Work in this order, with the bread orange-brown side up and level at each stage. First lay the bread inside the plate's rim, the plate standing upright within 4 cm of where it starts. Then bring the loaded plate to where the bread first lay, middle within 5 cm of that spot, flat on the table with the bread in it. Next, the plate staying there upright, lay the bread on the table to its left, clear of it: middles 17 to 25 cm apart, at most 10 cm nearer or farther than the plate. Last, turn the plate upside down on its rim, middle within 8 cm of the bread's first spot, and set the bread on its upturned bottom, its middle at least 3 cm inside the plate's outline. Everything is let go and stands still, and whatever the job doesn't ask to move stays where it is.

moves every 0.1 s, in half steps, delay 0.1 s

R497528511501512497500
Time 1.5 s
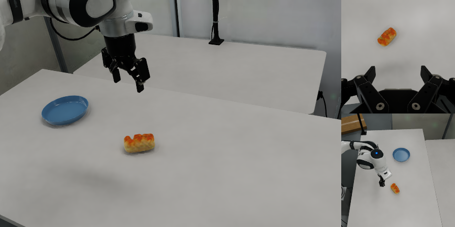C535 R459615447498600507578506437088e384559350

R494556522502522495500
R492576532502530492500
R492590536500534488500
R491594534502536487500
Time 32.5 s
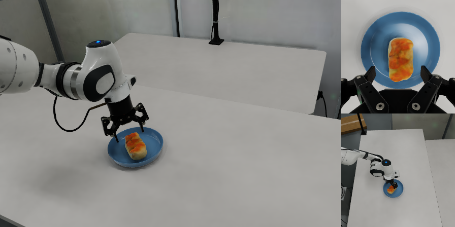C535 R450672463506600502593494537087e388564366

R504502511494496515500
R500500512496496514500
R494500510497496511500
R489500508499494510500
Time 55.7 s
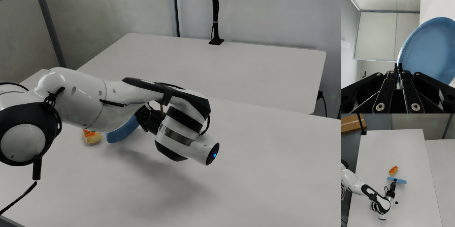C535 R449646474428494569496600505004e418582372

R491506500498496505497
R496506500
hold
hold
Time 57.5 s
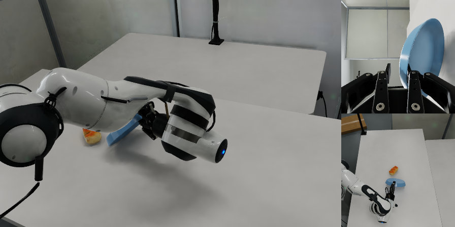C535 R456653468427513567509599491047e418582372

R523552476466502462513
R521562475465502460516
R519570476465502460506
R519576476466502462506
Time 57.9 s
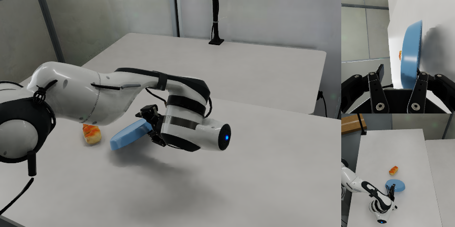C535 R459661466430534563524594477064e415580372

R518580474468502463500
R515578474471502468500
R512576473475502470500
R510568472482504480500
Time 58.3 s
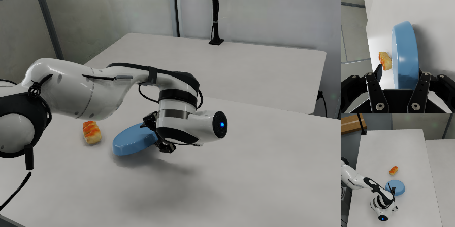C535 R462674464437554556539584463065e413580374

R508564473490504485500
R515546469493502490500
R519532464496500493500
R526520463498500492500
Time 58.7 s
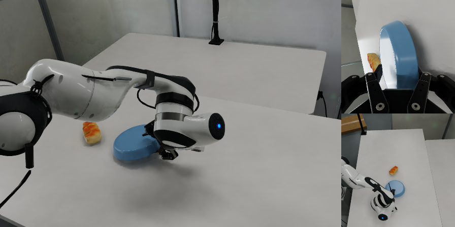C535 R464679461439557555540582459065e413581375

R527512465501498493500
R523506467501498493500
R520506471501498493500
R517504473500496496500
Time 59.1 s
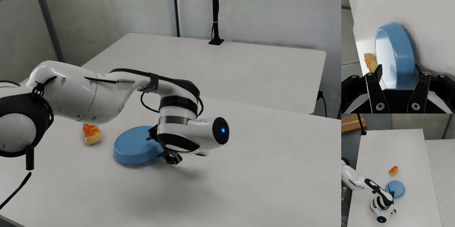C535 R467680458441558556541581458065e414581374

R515504474500496496500
R515504474500496496500
R517502473501494497500
R513502477501494497500
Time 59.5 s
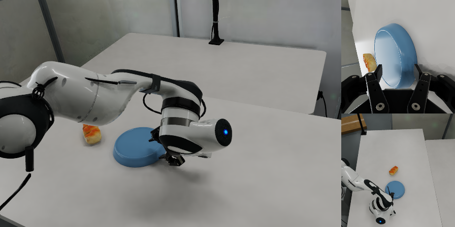C535 R469680456441558556541581458065e415581374

R508504482501494497500
R505504484501494497500
R501504486501494497500
R501504486501494497500
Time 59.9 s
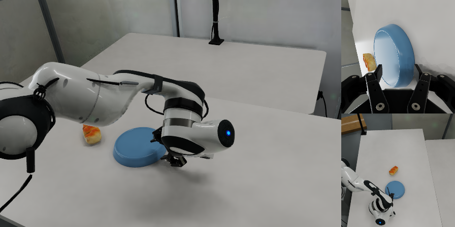C535 R470680456441558556541581458065e415581374

R501504486501494497500
R500502488
R501500493
hold
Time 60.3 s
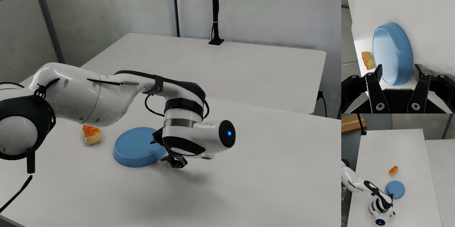C535 R470681454441559555542581459065e415582374

hold
hold
hold
R500458500499488489500
R501416497497478479500
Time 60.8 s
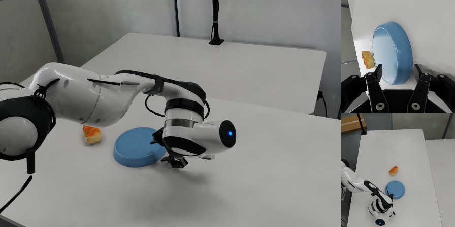C535 R470680454440559554544580460065e415581373

R484406509495470471500
R463408520495466466500
R434442534495466466500
R417474543495466466500
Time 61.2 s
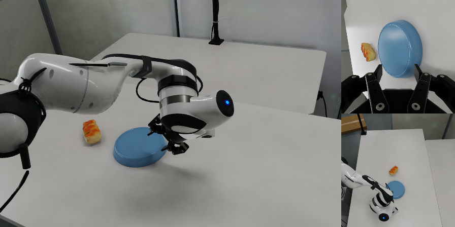C535 R468668455441569542562572467065e411578373

R435496535497476474500
R434510534499478473507
R430514531500476470507
R442512523500482475506
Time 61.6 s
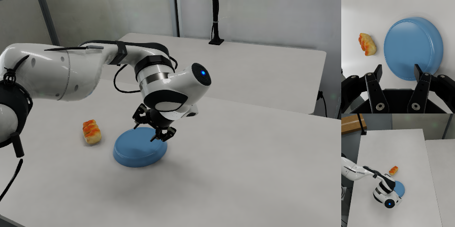C535 R457668463445579529576561478072e404575374

R431506528501480472500
R424504532502476470500
R436502526503482476500
R429504529502478474504
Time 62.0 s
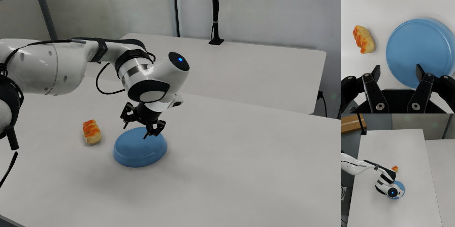C535 R449669468451585522584552486072e399573375

R425506530503476471500
R439506522503482476500
R430504527502478474500
R427504529501476472500
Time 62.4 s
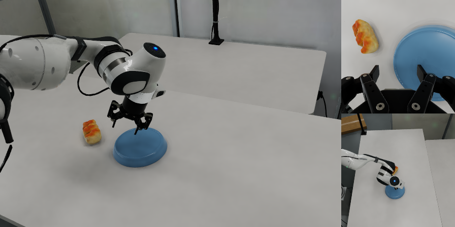C535 R440670473459590514591542497076e394571376

R440502524503482476500
R432504530502480474505
R426504531503478471505
R438504525503484476505
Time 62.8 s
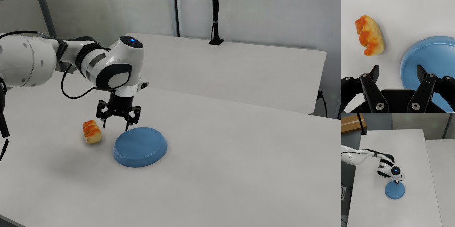C535 R430672479470595507595529512081e389571377

R429502529503482476500
R426504531502478474500
R441502525504484477500
R436502528503482476505
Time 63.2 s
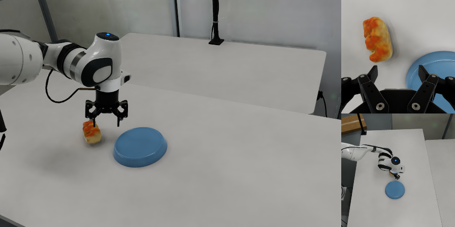C535 R421673484480598502595519524081e384571379

R440502528504482477505
R442504527504482477500
R455502522505490484500
R461502521504492486500
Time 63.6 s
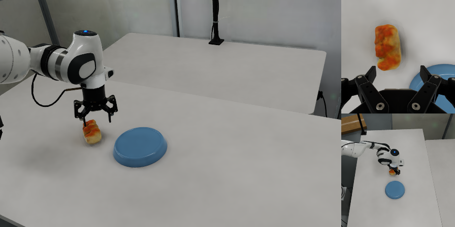C535 R413673487490599499594510533086e381571380

R469504519505494488500
R470504521505494488500
R470504521505494488500
R471504522506496490500
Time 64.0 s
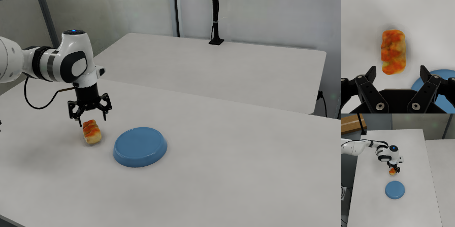C535 R410673488494600498592506538086e379571380

R473506522506496490500
R476506522505496493500
R476506522505496493500
R478504523505498493500
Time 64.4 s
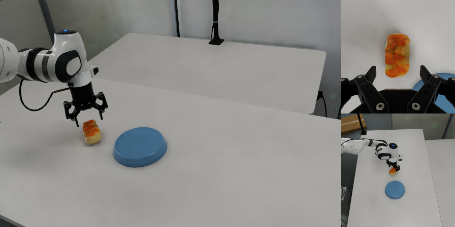C535 R407674489498600497591503542086e378571380

R485504522506500494500
R488502520507502496500
R492502518508504498500
R492502518508504498500
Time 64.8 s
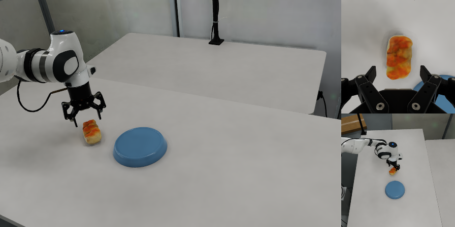C535 R407674490499600497590502543086e377571381

R491502516508504498500
R491502512
R491504505
R495504498
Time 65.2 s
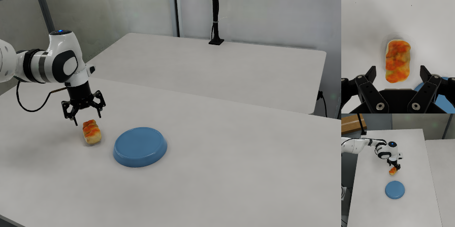C535 R406674492500600500591500542086e377571381

R497502495
R501502493
R501500493
R502498495
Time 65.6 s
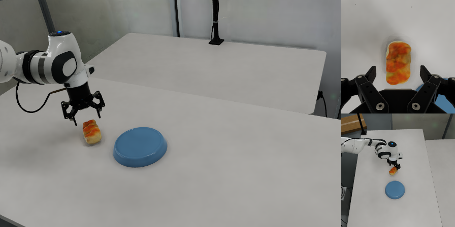C535 R406675492500600500591500541086e377571381

R500496496
R500494496
R500494496
R500494496
R500496496
R501498497
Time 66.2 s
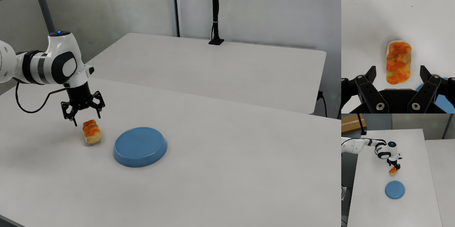C535 R406674492500600501591499541086e377571381

hold
hold
hold
R502528499
R502556499
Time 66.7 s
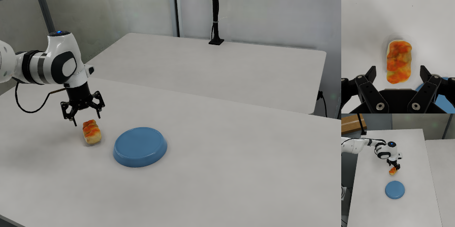C535 R405674491500600500591500541086e377571381

R501570502
R501576506
R501568511
R500556513
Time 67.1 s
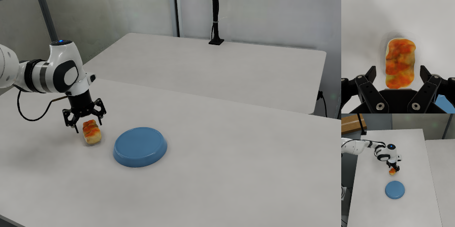C535 R406683490501600500591499541086e377572382

R500536513499500503460
R500520513499500503460
R500510513501500502460
R500506516501500502460
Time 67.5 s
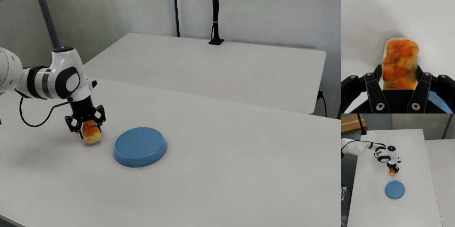C535 R406687490501600499591499541052e377573384

R500504516501500502460
R501504515501500502460
R501504515501500502460
R501502515501500502460
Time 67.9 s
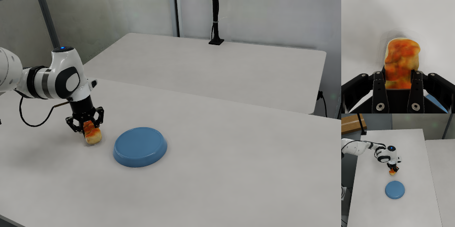C535 R406687490501600499591499541044e377573384

R501484515
R501468515
R500434513
R498408505
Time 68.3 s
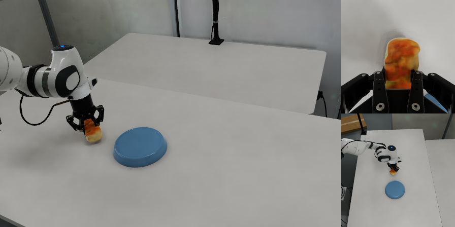C535 R406684492501600501591498541043e377573383

R496420497
R496442493
R497472490
R499490489494500501490
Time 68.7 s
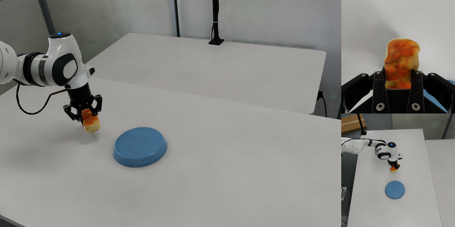C535 R406675493501600503591498541043e377571381

R499496489494500501490
R499496489494500501490
R499496494
R499494498
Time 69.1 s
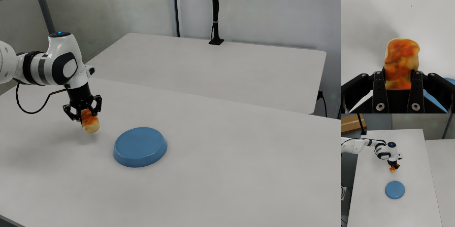C535 R406674492500600500591500541043e377571381

R500496500
hold
hold
hold
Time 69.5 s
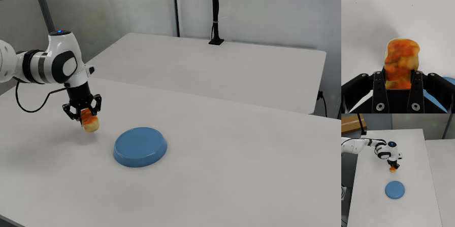C535 R406674491500600500591500541043e378571381

hold
R528500489
R554500478
R578498464
R568498465
R569496460
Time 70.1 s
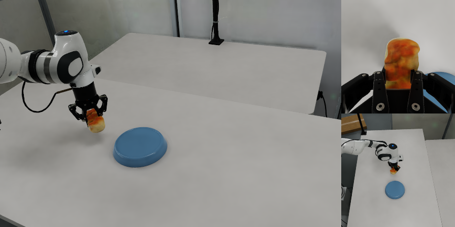C535 R415674489501600500592500539043e380571380

R569496455
R575494450
R559494454
R560494451
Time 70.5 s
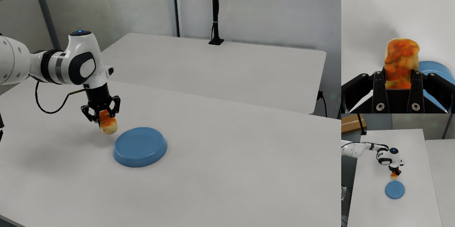C535 R428673484501600499592499539043e383571379

R562494450
R569494447
R557496453
R558496452
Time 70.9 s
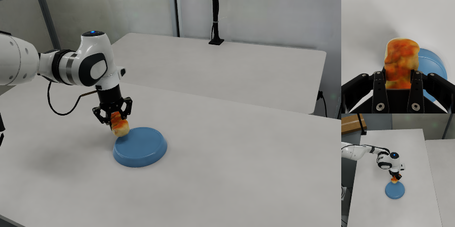C535 R438673479502600499592499539043e386570378

R557496453
R556496456
R545496462
R533504468
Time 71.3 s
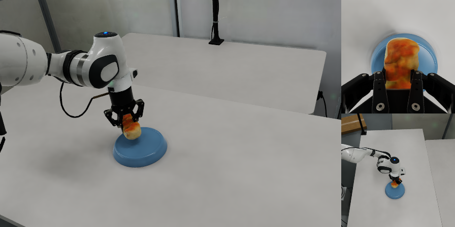C535 R450673474502600498592499540042e389570377

R521512475
R512518480
R509522484505498504490
R508520489505498504490
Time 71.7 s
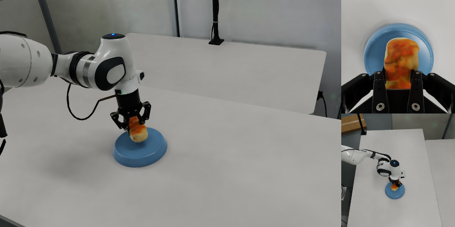C535 R452674471502600498592500540042e390570376

R504522495505498504490
R503524501505498502490
R501528502505498502490
R502530504505498502490
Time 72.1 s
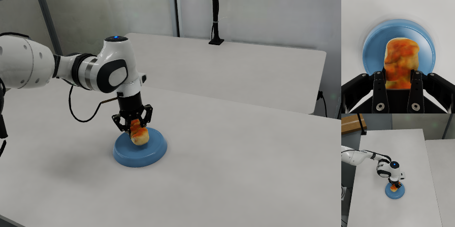C535 R453676470501600496592501539042e390571377

R502528504507498501490
R501522506509498500540
R501516506510498501540
R501512506510498501540
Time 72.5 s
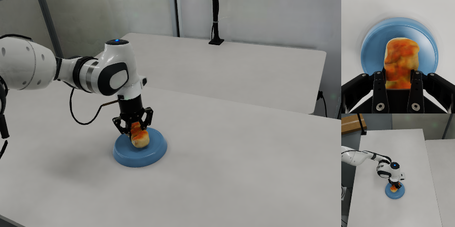C535 R453678469501600496592501539052e390571377

R501510506507498501536
R503510505507496501523
R503510505507496501511
R502510504507498501500
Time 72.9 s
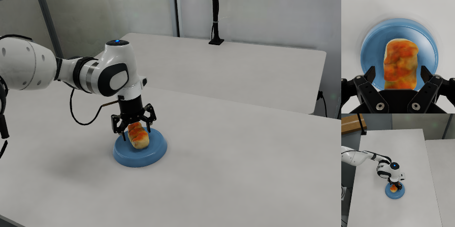C535 R453678470500600498592501540087e391571377

R501506502
hold
R496498500
R494496501
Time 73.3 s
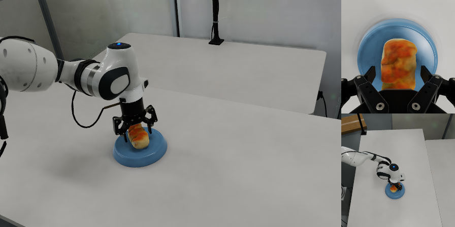C535 R454680470500600500591500540087e390571377

R496496500
R497496499
hold
R501496497
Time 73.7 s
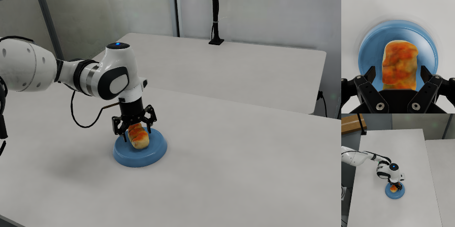C535 R453679470500600500591500541087e390571377

hold
hold
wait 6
R497456499
R497410499
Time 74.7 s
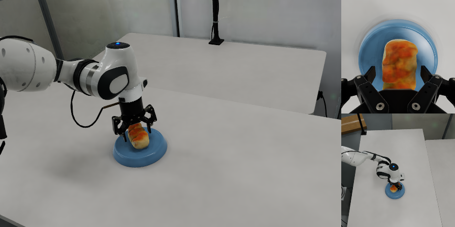C535 R453679470500600500591500540087e390570375

R474376494
R453356485
R428362477
R411376471494500497500
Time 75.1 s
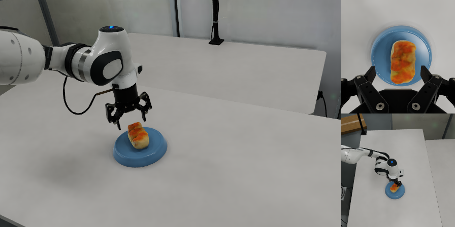C535 R448660470499600503591500541087e387566369

R434420475494502497500
R460462476494502497500
R489492479492502498500
R502506483492502498500
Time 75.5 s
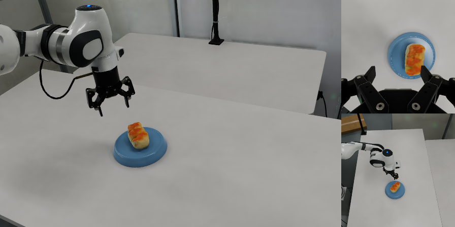C535 R439650468499600503591500542087e383562362

R507508487492502498500
R509504491494502497500
R508502493494502497500
R506500499
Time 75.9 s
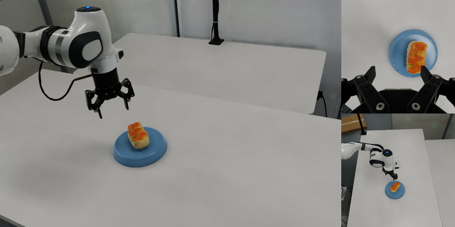C535 R439650466500600501591500541087e383562361

R504500503
R503498505
R504498507
R504498507
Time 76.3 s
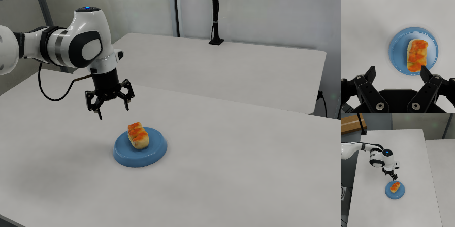C535 R439651466500600500591500541087e383562362

R504498507
R503500505
R502500504
hold
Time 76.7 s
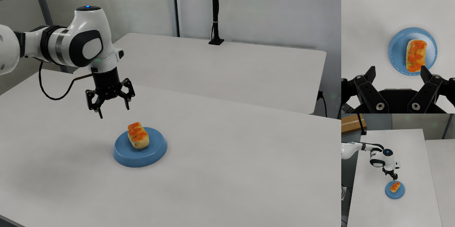C535 R439650467500600499591500541087e383562362

hold
hold
hold
hold
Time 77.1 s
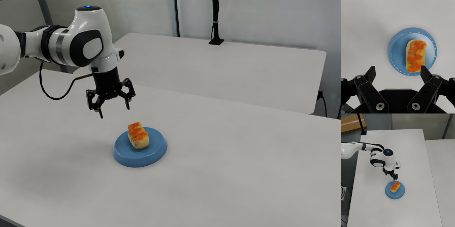C535 R440650467500600499591500541087e383562363

hold
hold
hold
hold
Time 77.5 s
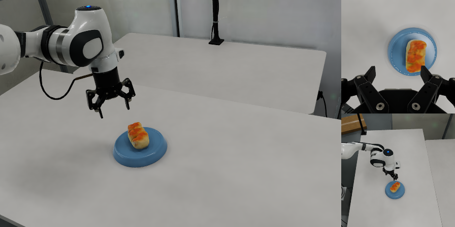C535 R440650467500600499591500541087e383562363

hold
hold
hold
hold
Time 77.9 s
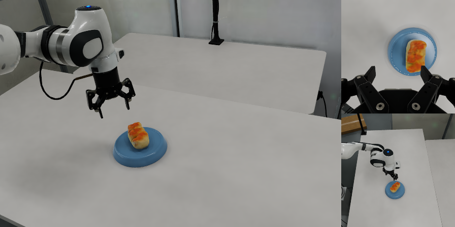C535 R440650467500600499591500541087e383562363

hold
hold
